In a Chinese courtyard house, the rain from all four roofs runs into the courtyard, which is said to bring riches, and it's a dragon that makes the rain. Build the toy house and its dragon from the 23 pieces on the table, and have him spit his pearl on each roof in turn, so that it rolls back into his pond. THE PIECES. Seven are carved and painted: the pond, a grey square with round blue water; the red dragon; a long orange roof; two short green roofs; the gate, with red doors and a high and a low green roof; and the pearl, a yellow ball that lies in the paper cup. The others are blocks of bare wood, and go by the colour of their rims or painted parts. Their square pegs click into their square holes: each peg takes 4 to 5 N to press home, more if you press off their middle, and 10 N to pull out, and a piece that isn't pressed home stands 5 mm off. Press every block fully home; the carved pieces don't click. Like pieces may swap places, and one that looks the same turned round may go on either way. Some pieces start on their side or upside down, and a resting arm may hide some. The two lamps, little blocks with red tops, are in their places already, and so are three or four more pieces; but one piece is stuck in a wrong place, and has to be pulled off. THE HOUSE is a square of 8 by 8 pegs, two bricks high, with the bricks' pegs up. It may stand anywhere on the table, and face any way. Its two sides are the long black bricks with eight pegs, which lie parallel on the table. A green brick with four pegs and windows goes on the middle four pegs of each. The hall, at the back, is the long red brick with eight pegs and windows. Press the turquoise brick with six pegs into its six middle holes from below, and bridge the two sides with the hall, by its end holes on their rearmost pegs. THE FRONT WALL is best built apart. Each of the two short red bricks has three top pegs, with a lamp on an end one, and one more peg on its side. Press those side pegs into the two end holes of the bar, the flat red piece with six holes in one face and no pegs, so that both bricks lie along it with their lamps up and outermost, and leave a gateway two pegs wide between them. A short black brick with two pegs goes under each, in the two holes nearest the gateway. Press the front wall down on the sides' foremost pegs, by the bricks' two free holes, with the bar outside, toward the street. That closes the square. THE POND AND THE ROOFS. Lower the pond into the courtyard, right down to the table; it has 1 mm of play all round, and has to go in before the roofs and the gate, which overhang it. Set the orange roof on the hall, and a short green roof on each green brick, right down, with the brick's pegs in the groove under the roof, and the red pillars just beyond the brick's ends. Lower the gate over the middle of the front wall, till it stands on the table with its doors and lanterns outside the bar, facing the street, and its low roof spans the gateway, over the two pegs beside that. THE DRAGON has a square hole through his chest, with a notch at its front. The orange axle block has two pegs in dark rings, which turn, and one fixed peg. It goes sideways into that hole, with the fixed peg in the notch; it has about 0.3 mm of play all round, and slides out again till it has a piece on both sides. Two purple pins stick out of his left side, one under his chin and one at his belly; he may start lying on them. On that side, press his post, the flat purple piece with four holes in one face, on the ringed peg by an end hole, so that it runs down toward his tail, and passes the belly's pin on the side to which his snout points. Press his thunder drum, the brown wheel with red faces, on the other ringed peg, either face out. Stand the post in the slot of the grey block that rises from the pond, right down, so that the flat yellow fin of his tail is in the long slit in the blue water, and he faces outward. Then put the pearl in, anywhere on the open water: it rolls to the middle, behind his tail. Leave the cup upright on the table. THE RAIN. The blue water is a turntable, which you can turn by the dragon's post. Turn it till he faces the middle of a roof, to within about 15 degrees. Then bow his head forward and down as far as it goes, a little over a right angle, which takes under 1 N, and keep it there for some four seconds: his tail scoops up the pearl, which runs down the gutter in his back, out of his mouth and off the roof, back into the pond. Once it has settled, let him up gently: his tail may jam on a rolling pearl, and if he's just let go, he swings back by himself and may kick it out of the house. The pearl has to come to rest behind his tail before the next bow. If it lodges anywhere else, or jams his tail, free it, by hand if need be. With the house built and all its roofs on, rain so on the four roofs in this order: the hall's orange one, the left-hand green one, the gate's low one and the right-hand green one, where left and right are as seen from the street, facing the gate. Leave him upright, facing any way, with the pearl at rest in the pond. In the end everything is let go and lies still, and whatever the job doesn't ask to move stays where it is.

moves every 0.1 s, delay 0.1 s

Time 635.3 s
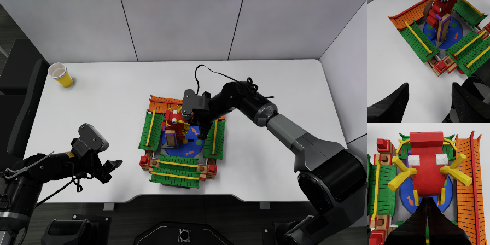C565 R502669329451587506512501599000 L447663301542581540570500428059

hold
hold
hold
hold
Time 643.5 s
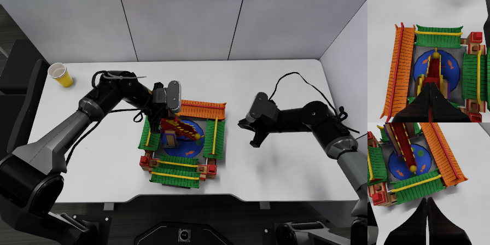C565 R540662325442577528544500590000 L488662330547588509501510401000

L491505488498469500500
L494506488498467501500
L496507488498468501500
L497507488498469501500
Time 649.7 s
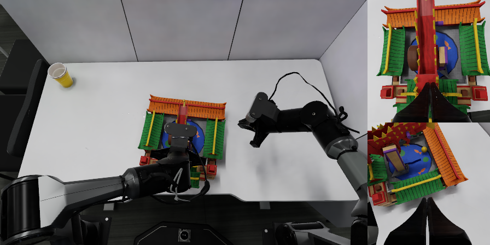C565 R540662325442577528544500590000 L493670306499586551599509487000

L498504503
L498504502
L499504502
L499504502
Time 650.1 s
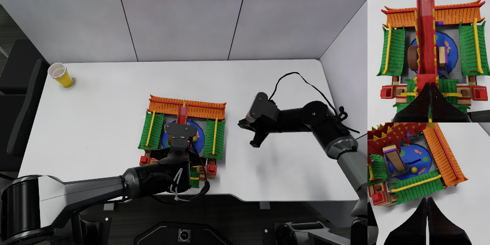C565 R540662325442577528544500590000 L493670306499586551599509487000

L499504502
L499504502
L498504502
L498504502
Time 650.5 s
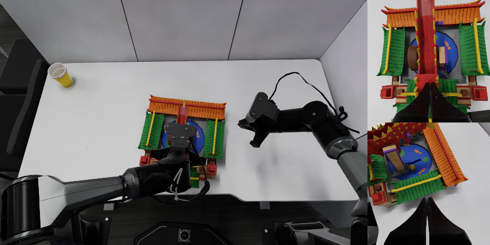C565 R540662325442577528544500590000 L493670306499586551599509487000

L498504503
L498504502
L499504502
L499504502
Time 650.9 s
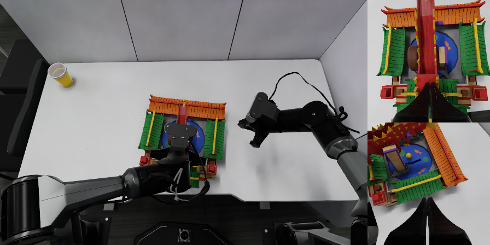C565 R540662325442577528544500590000 L493670306499586551599509487000

L498504502
L498504502
L498504502
L498504502
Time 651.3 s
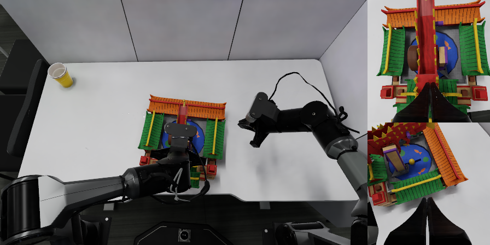C565 R540662325442577528544500590000 L493670306499586551599509487000

L499504502
L498504502
L498504503
L498504503
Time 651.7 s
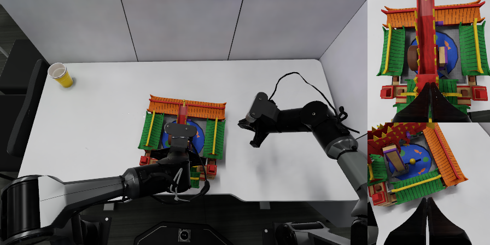C565 R540662325442577528544500590000 L493670306499586551599509487000

L499504502
L499504502
L499504502
L498504502
L498504502
L498504502
L498504503
L499504503
L499504502
L499504502
L499504502
L499504502
L498504502
L498504502
L498504502
L498504503
L498504502
L499504502
L499504502
L498504502
L498504502
L497500504500499500500
L495496507500498500500
L496489513
L498483519498499500500
L498481524
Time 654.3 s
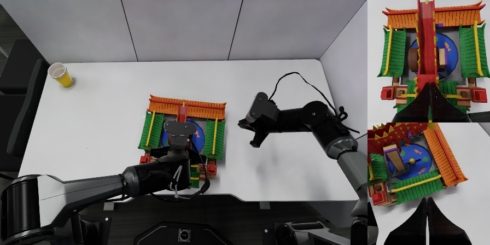C565 R540662325442577528544500590000 L494667310499587550599508488000

L499482526497499501500
L499487527497500501500
L499491527497500501500
L500494525497500501500
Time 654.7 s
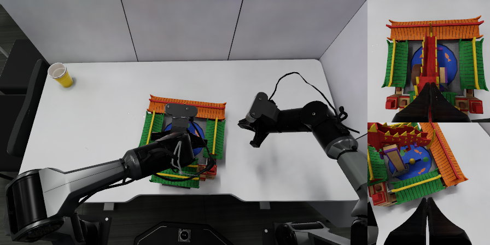C565 R540662325442577528544500590000 L494663318499588548599508488000

L500496522497500501500
L499496519497500501500
L499495516
L499494515497500500500
